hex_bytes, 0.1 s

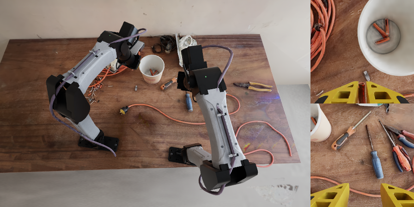R 136 572 305, 8 89 45, 99 -1 -15, 33. L -103 655 451, 17 94 29, 90 -2 -45, 7. Camera 826, 0 94 35, 100 0 0

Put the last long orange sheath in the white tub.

800800800800800800A2F88287D81B8007E07F7FFF
